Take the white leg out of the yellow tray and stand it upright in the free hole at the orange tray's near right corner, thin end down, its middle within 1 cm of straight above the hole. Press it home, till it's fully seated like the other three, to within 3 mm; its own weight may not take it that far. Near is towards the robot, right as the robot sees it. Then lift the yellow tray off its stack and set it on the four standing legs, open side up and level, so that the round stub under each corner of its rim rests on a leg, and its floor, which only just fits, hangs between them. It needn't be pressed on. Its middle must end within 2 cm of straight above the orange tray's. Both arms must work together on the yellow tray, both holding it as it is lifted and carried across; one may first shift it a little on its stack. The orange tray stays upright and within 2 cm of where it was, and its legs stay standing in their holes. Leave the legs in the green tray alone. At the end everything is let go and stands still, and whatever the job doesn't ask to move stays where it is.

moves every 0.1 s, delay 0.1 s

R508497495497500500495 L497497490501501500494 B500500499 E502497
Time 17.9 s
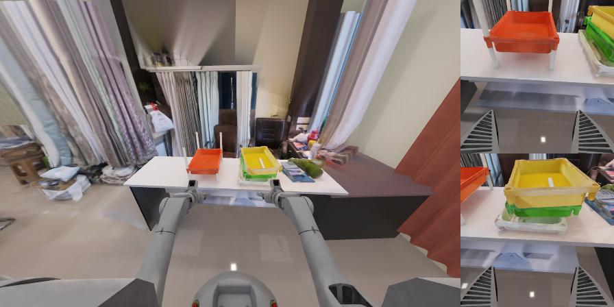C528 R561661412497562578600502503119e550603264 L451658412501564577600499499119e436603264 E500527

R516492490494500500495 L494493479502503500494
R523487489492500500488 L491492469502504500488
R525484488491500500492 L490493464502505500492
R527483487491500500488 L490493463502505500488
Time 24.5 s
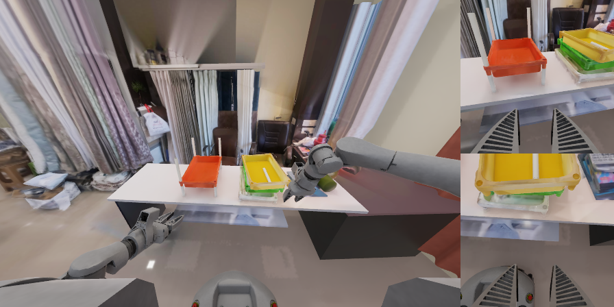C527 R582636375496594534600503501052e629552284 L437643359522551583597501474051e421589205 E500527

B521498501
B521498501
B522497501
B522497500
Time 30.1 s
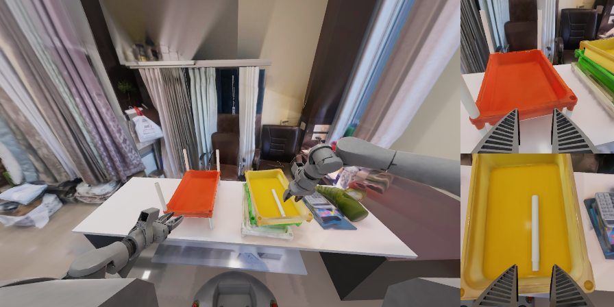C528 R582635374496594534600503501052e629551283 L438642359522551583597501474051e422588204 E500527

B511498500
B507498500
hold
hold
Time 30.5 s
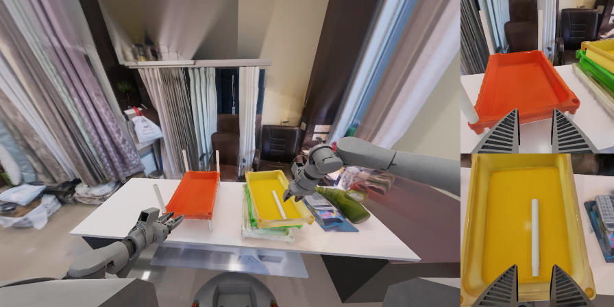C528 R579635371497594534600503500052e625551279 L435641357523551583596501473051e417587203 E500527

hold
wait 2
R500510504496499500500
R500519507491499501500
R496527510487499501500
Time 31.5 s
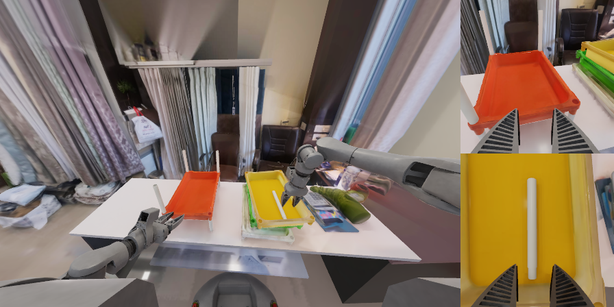C528 R580651373496599510600504500052e611555298 L435641357523551583596501473051e417587203 E500527

R496521510488499500500
R495518506490499500500
R492516500492499500500
R493508499496499500500e471497514
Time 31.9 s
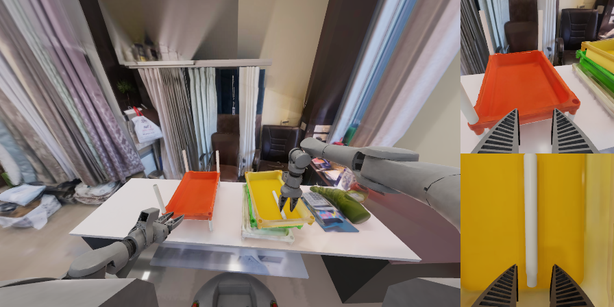C528 R581661375496600494600504499052e592555312 L435641357523551583596501473051e417587203 E500527

R493501499e492496505
R496497503
R498499502
hold
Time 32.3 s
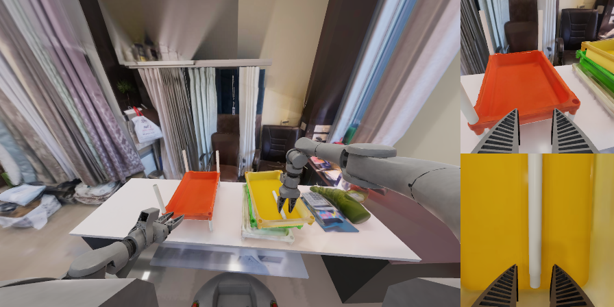C528 R579662375496600492600504500052e586555315 L435641357523551583596501473051e417587203 E500527

hold
hold
hold
R500506500
R500512500498500500500
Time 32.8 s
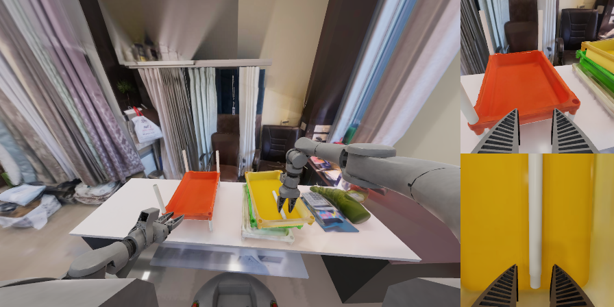C528 R579662375496600492600504500052e585555316 L435641357523551583596501473051e417587203 E500527

R498515499e471503508
R492511499
R496511500
R498512500
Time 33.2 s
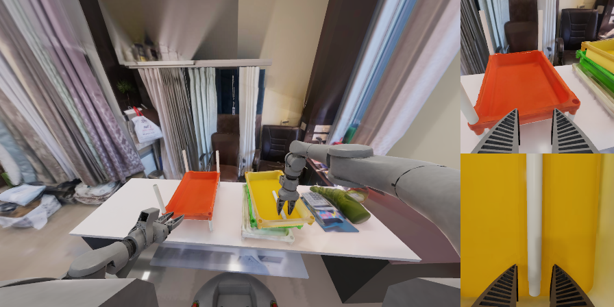C528 R579667375496599490600504500052e577556318 L435641357523551583596501473051e417587203 E500527

R498508498499500500460
R498505498499500500460
R498503498499500500468
R499502498499500500481
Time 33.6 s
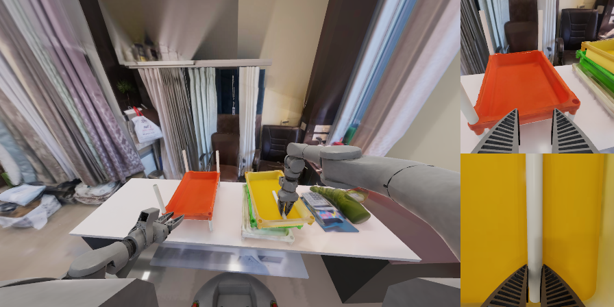C528 R579669376496599491600504500019e573557318 L435641357523551583596501473051e417587203 E500527

R499502498499500500481
R500501497499500500481
R500501497e504499500
R500501498e505499499
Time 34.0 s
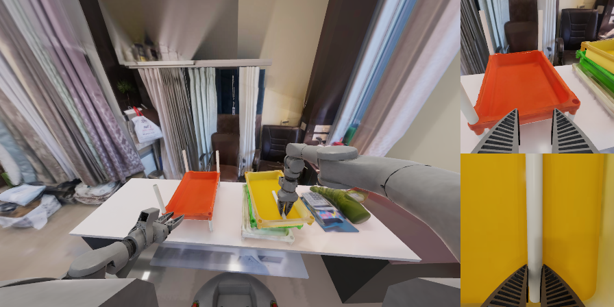C528 R579670375496599490600504500019e572558318 L435641357523551583596501473051e417587203 E500527

R499499502
R498499503
R498500502
R498500502
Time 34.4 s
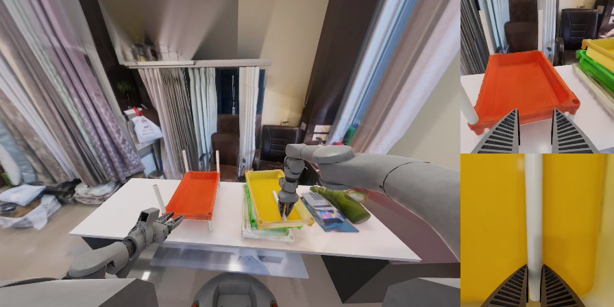C527 R579670374496599489600504500019e573558318 L435641357523551583596501473051e417587203 E500527

R498500502
hold
hold
hold
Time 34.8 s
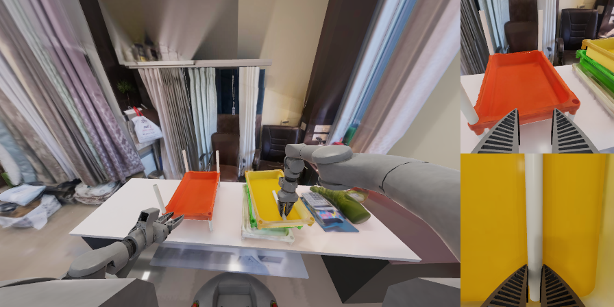C527 R579670375496599490600504500019e572558318 L435641357523551583596501473051e417587203 E500527

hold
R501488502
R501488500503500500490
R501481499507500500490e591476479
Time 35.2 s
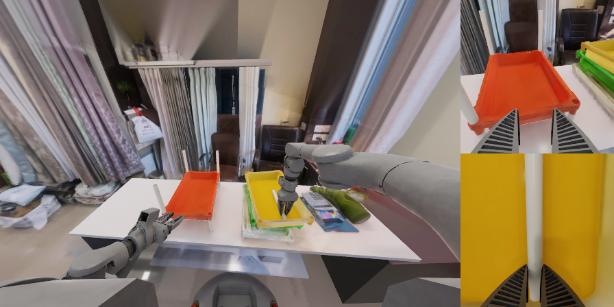C527 R578668376496599490600504500013e575556317 L435641357523551583596501473051e417587203 E500527

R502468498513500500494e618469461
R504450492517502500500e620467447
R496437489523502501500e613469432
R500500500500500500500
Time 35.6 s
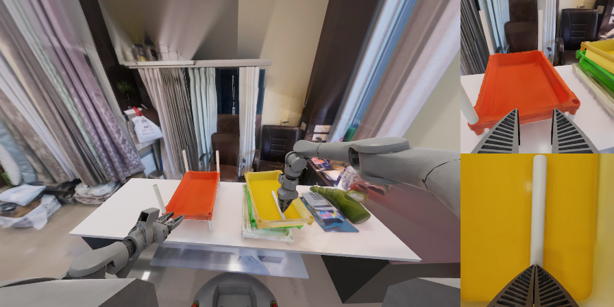C527 R577663378496600501600504504000e595550313 L435641357523551583596501473051e417587203 E500527

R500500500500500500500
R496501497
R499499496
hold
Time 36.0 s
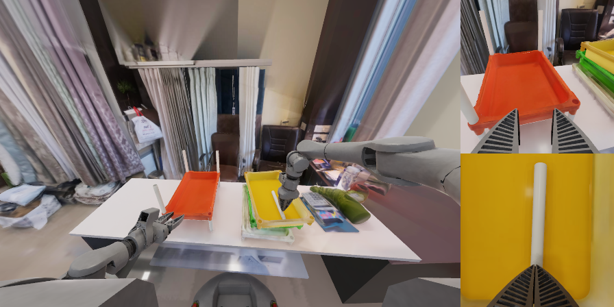C527 R577662378496600503600504505000e601548310 L435641357523551583596501473051e417587203 E500527

hold
hold
R501499496496502500531
R501499493492503500531
R500500492491502500540
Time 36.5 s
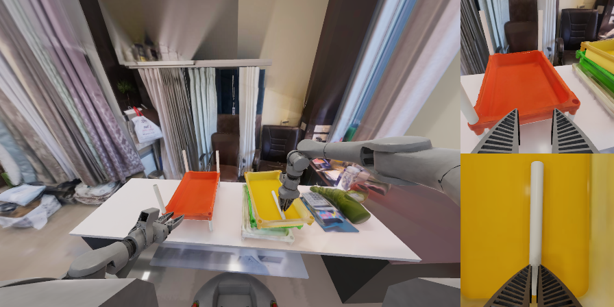C527 R578661377496600500600504502018e598549311 L435641357523551583596501473051e417587203 E500527

R498502492492501500525
R500503493495500499514
R498503494
R500503495
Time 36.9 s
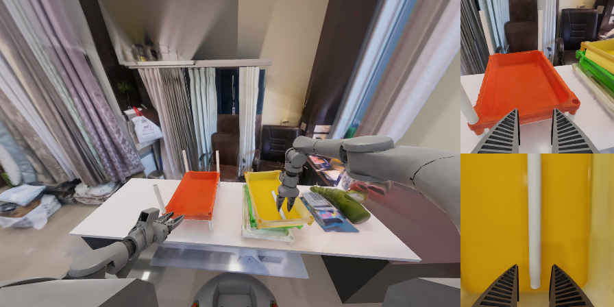C527 R578661376496600493600504500050e588550316 L435641357523551583596501473051e417587203 E500527

R501503496
R501502496
R501502496
R501502497
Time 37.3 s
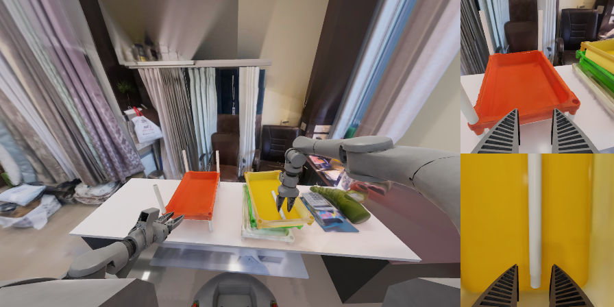C527 R578661376496600492600504500050e588550316 L435641357523551583596501473051e417587203 E500527

R500501498
hold
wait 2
R500507500499500500500
R499514500498499500500
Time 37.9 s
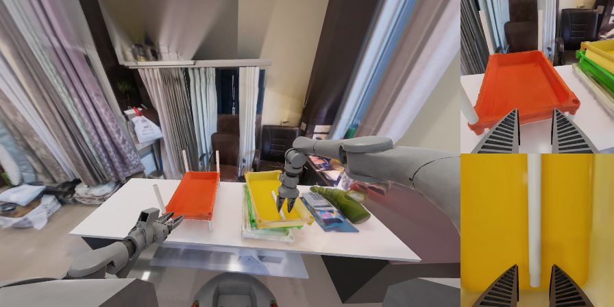C527 R578662375496600492600504500050e587551316 L435641357523551583596501473051e417587203 E500527

R498516500
R495514500
R498513500
R499513501
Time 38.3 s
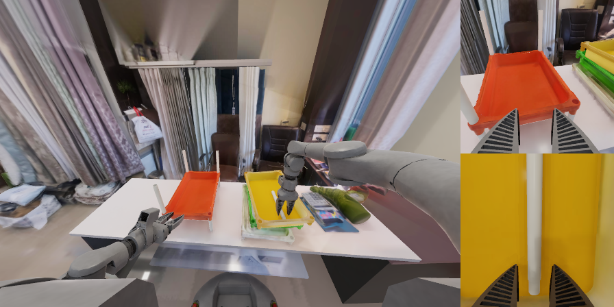C527 R578667375496599490600504501050e578555318 L435641357523551583596501473051e417587203 E500527

R499508503500500500460e486507500
R498503503500500500460e491503500
R497501500499500501468
R498498504500500501480
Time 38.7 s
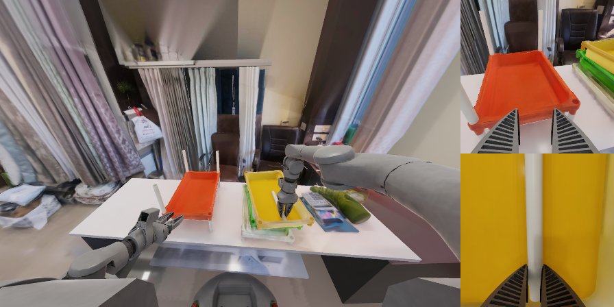C527 R578670374497599489600504501020e574557318 L435641357523551583596501473051e417587203 E500527

R498498504500500501481
R498499504500500500481
R498499503e504498501
R499500502e506497500
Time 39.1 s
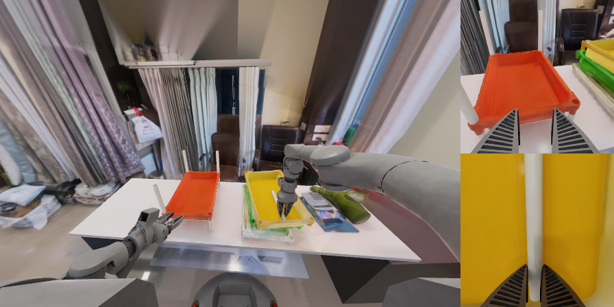C527 R578670374496599490600504501020e573558318 L435641357523551583596501473051e417587203 E500527

R500499503
R500498504
R500499504
hold
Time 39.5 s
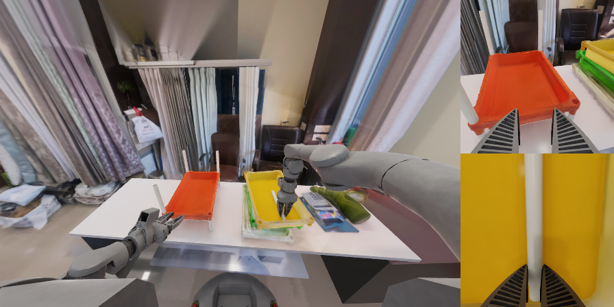C527 R578670375496599490600504501020e574557318 L435641357523551583596501473051e417587203 E500527

hold
hold
hold
hold
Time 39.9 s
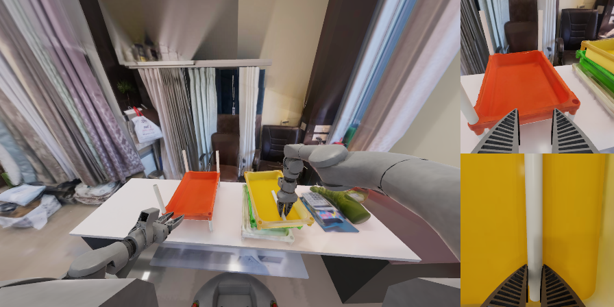C527 R578670375496599490600504501020e574557318 L435641357523551583596501473051e417587203 E500527

R499491500500500500490
R499482500
R501467500507500500490
R502457501514500501490e622439466
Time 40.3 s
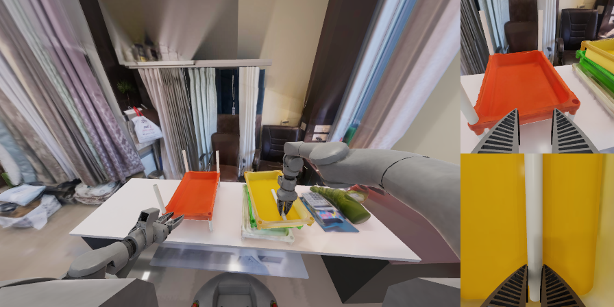C527 R577667375496599490600504502020e577554318 L435641357523551583596501473051e417587203 E500527

R501446501522501501490e630439448
R495445498520502502490e606451448
R486435495525502503490e598459435
R475437494530500504490e586472426
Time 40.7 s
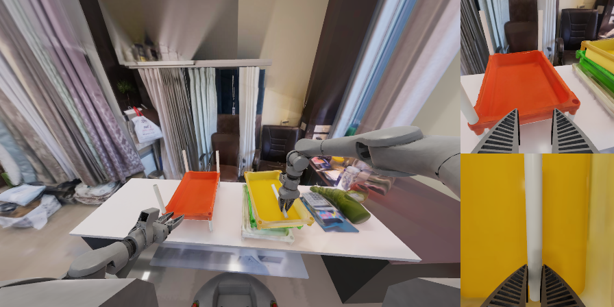C527 R578660377497600503600503505020e602542310 L435641357523551583596501473051e417587203 E500527

R465442496534498505490e572486422
R457446498536496506490e557498423
R452450498537494507490e543507428
R448458498535493508490e529514440
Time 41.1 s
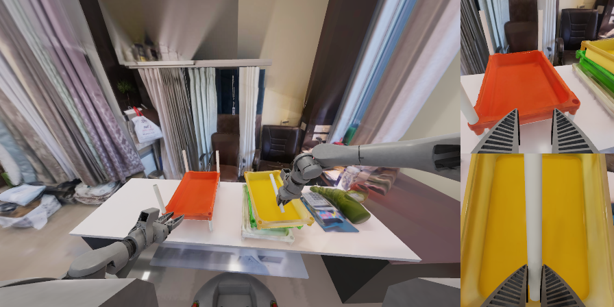C527 R569646378493593537599503511020e621538291 L435641357523551583596501473051e417587203 E500527

R449471494529494507490e516518456
R449486493524494507490
R446496493522492506490
R441503491520491506490
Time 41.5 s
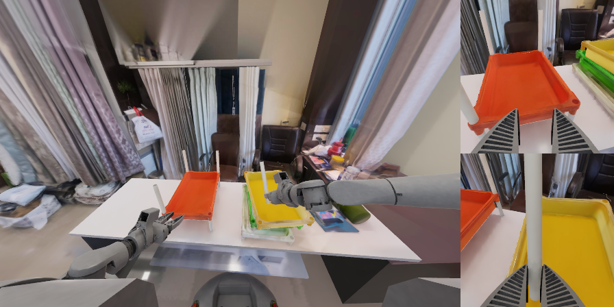C527 R549634380481568571597503523020e627545276 L435641357523551583596501473051e417587203 E500527

R436506491519491507490
R436510491517492507490
R436512490515492506490
R435513491513492505490e468551509
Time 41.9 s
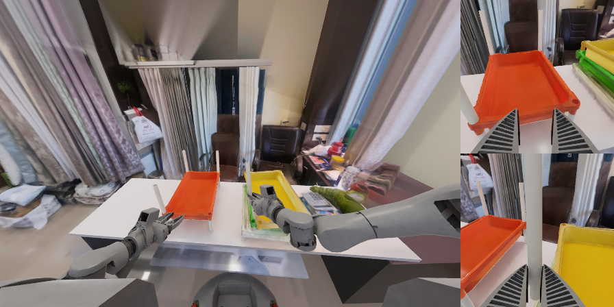C527 R525633380467543584593503535020e621558280 L435641357523551583596501473051e417587202 E500527

R435511493512492505490e465553502
R440521488508494503490
R440518490506494503490
R438511494506494504490e460541495
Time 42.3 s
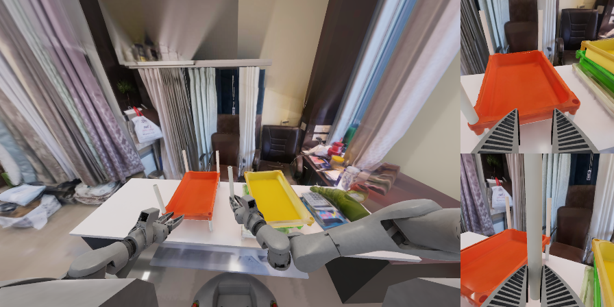C527 R500637379457527586589501545020e607576284 L435641357523551583596501473051e417587202 E500527

R439510496506495504490e458541488
R445522489503495502490
R446518491503495501490
R461516496503497502490e465526483
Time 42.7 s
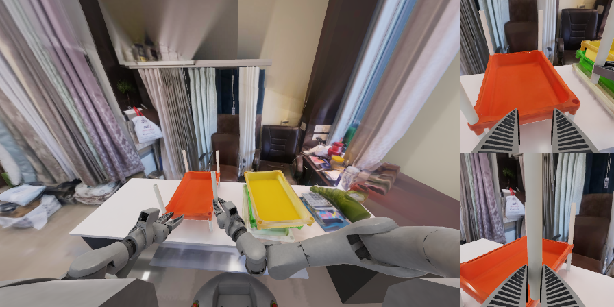C527 R478641379450518585586500551020e591590282 L435641357523551583596501473051e417587202 E500527

R475521497502498502490e471524477
R491531492
R496523494
R499516498
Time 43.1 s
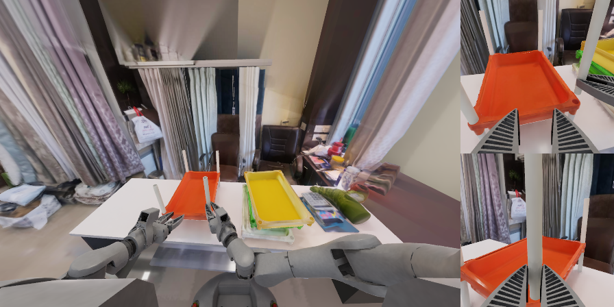C527 R470649379448515584585501553020e581597277 L435641357523551583596501473051e417587202 E500527

R499515499
R499508499e493507489
R498502498e497505491
R499505495
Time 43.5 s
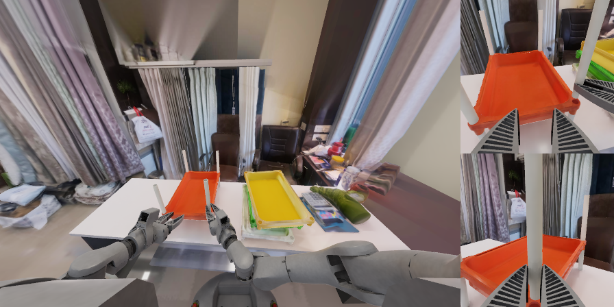C527 R469652379448514584585501553020e578599274 L435641357523551583596501473051e417587203 E500527

R500503497
R500502499
R500502499
hold
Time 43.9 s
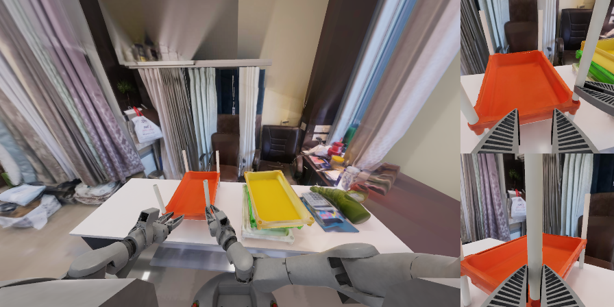C527 R469653379448515584585501553020e577600273 L435641357523551583596501473051e417587203 E500527

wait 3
R502502500
R503504500
R502504500
R501503500
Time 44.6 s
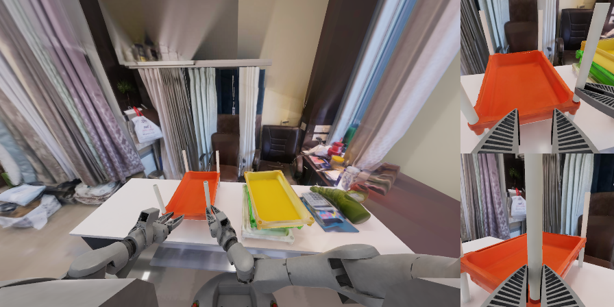C527 R470655378448515584585500553020e577600273 L435641357523551583596501473051e417587203 E500527

R499503500
R499504500
R499503499
R498503499
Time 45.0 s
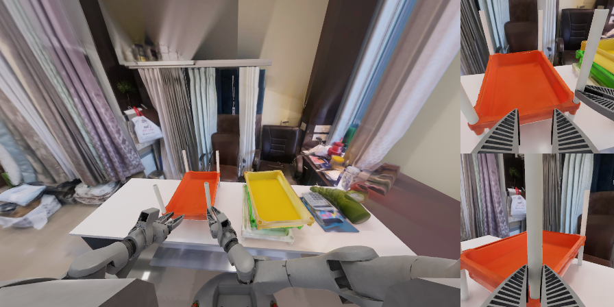C527 R470657379448515584585500553020e576600272 L435641357523551583596501473051e417587203 E500527

R498504500e495504493
R499506499e494504492
R499506497
R499505497
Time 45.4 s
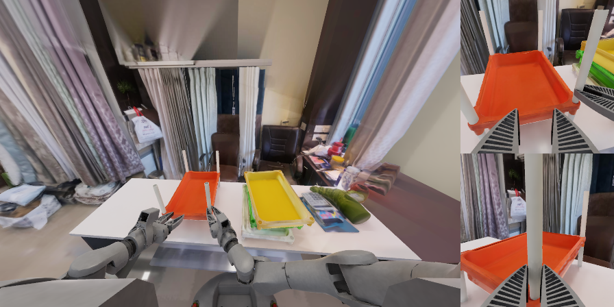C527 R470657379448514584585500553020e575601270 L435641357523551583596501473051e417587203 E500527

R499505497
R499505497
R499505497
R499505497
R499505497
R499505497
R499505497
R500505497
R500505497
R500505497
R500505497
R500502497
R500499497
R500499497
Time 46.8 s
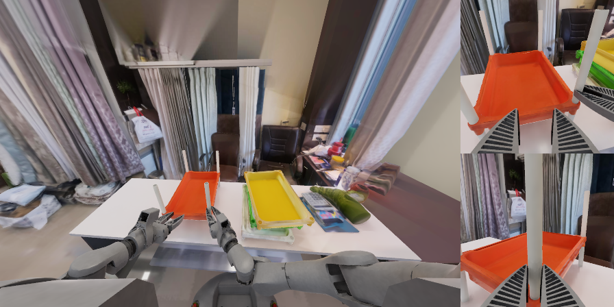C527 R470657379447514584585501553020e575601270 L435641357523551583596501473051e417587203 E500527

R500499498
R500500499
R500502499
R500504499
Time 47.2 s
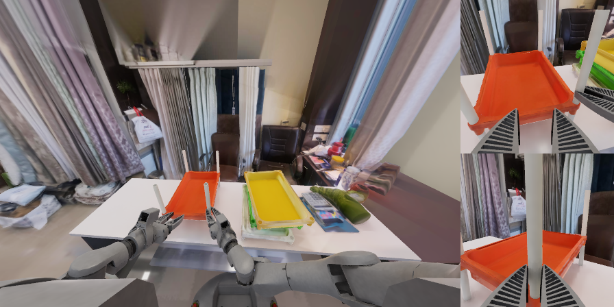C527 R470657378448515584585501553020e575601270 L435641357523551583596501473051e417587203 E500527

R499505499
R498503498
R497501498
R498500498
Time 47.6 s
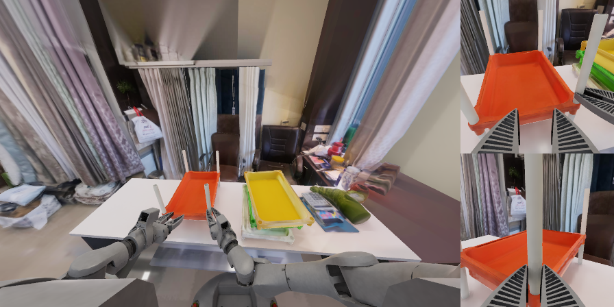C527 R470659378448515584585500553020e574602270 L435641357523551583596501473051e417587203 E500527

R498499498
R498499499
R499499499
hold
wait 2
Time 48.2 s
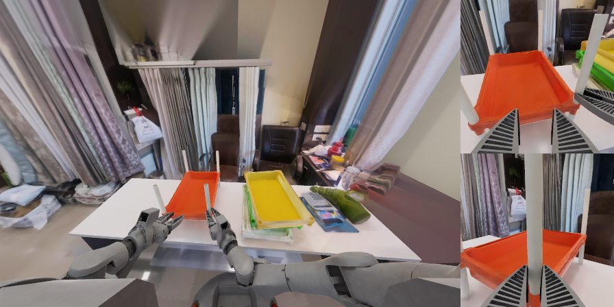C527 R470658378448515584585501553020e574602269 L435641357523551583596501473051e417587203 E500527

R500503500
R500507500
R499510499
R499510499
R500509500
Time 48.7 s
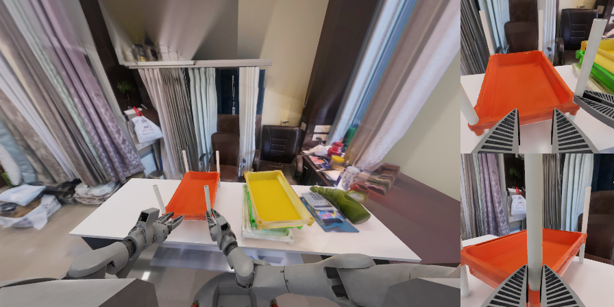C527 R470661378448515584585501553020e572602269 L435641357523551583596501473051e417587203 E500527

R500510500
R501509500
R501506500
R501504500
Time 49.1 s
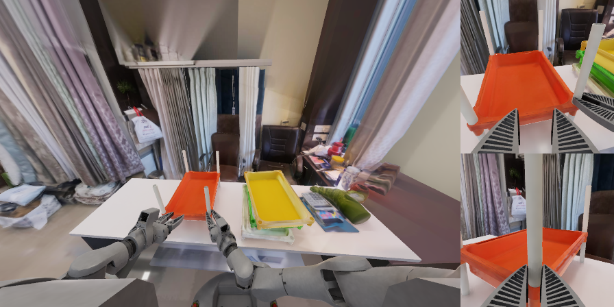C527 R469662378447514584585501553020e570603268 L435641357523551583596501473051e417587203 E500527

R501504500
R501504500
R501504500
R501504500
R501504500
R501504500
R501504500
R501504500
R501504500
R502504500
R502502500499500499514
R502501500499500499512
R503500500500501499532 L500500501
R503495501500501500523 L500499502
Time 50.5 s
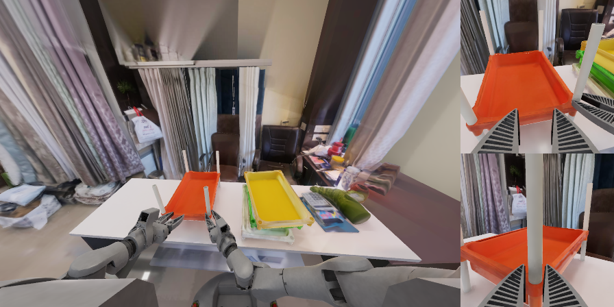C527 R469663377448515584585501553034e571603268 L435641357523551583596501473051e417588203 E500527

R508491490500500500512 L502493510
R514488481 L503488517
R524483477 L506479527
R529480475500502499500 L508473533501499500500
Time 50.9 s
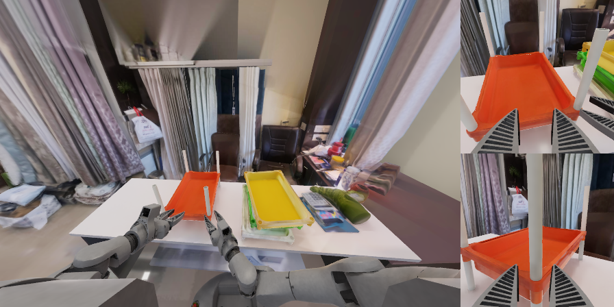C527 R472660371448516584585501553050e579601266 L435638361523552582596501473051e416590208 E500527

R544473487497506498500e548486485 L510463543501497500500
R554467499495508497500e551481484 L511455550501496500500
R563468503494509496500 L512449554501496500500
R565469506493510496500 L513448554501495500500
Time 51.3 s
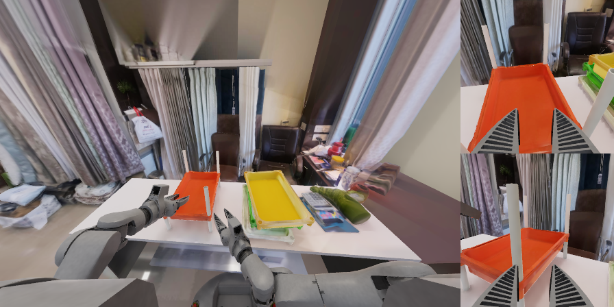C527 R489648366455521587589502546050e596596262 L439626377519552583597501477051e416597226 E500527

R566467515493510496500 L519453550502495499500
R567468520494510496500e536472487 L523459545502495499500
R569473525495509497500e531473485 L529471537501496500500
R566491515492508497500 L535479531500496500500
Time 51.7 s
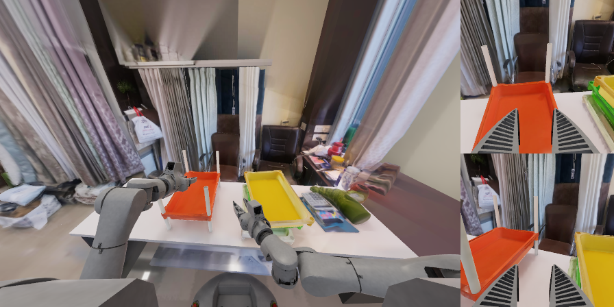C527 R515635372468531590594502533050e612584260 L448610395513552585599501484051e420601253 E500527

R567493522493508497500 L542489522499497500500
R567490530494507498500 L546496516498497500500e506493535
R567489534495507498500 L547500515498497501500e522498533
R567487535496508498500e516473499 L550499515499497500500
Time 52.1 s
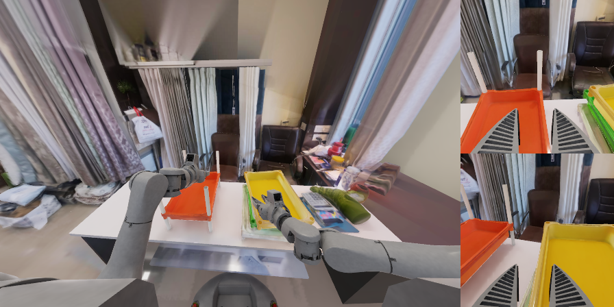C527 R540635380478543588597503523050e622572258 L465608403510553584599501488051e426600268 E500527

R566489535496508498500e512477499 L551500514
R566501528493507498500 L552502514500497499500
R565501531494506498500 L552509514499496498500
R563497537497505499500 L556515513499496498500e532496515
